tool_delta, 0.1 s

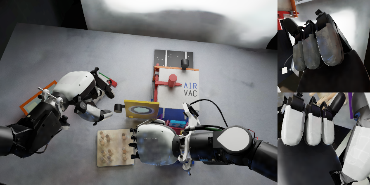R 50 643 143, -2 99 -17, 100 1 -8, 13, tips 47 91 66, 49 51 70, 28 75 5, 41 72 -10, 52 72 -28. L -80 608 238, 94 34 -8, 8 0 100, 35, tips 35 -101 74, 37 -40 76, 22 -73 10, 36 -72 -4, 50 -71 -18. Camera 731, 0 91 41, 100 0 0

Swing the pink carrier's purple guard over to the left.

R500492505500500500497t500501500 L500500500500500500505t500500500i500499500
